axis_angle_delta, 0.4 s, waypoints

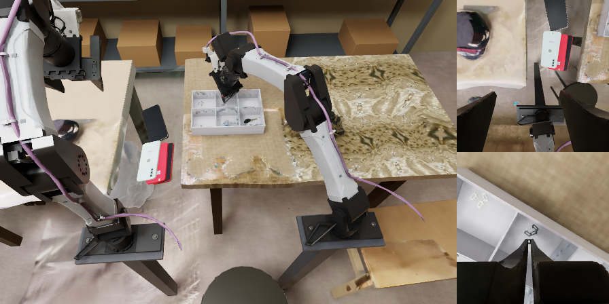R 479 1 37, 39 27 -88, 51 -86 -4, 4. L 278 348 304, 47 2 -88, 2 -100 -1, 87. Camera -240 40 777, 55 -4 -83, -6 -100 1

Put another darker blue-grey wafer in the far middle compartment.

right position: 0.4 0.1 0.0; rotation: -0.45 -0.89 0.12 1.9; gripper: 1.4
left position: 0.0 0.0 0.0; rotation: 0.41 -0.63 -0.66 0.1; gripper: 8.7
